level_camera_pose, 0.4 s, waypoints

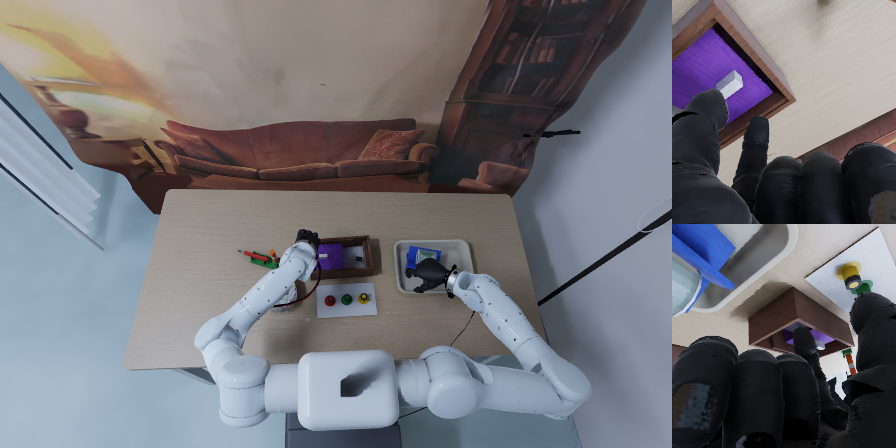R 273 1239 472, -61 74 -28, 34 -7 -94, 43, tips 1 -123 193, 2 -174 196, -5 -135 119, 4 -134 105, 26 -135 103. L -83 1255 598, 30 95 -10, -6 12 99, 29, tips 15 133 192, 18 173 189, -2 143 106, 14 142 90, 39 133 86. Camera 1410, 0 87 50, 100 0 0
R568810368439574472534493406043t500500500i500500500m500500500r500500500l500500500 L479814399530595490494512599029t500500500i500500500m500500500r500500500l500500500

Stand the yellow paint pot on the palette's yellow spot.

done
